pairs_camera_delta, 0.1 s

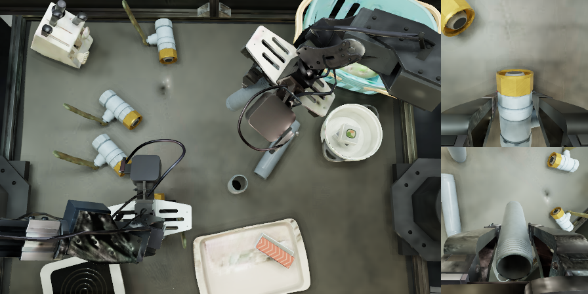R 59 -93 568, -44 13 89, -76 -59 -28, 33. L -134 128 698, -6 -3 100, 100 -3 6, 37. Camera 734, 2 -15 -99

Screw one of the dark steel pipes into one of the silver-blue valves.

R: position x=+0 y=+0 z=+0 grip=-33 | L: position x=+5 y=-3 z=-23 rotation rx=-0.2 ry=+1.3 rz=+0.2 grip=-37
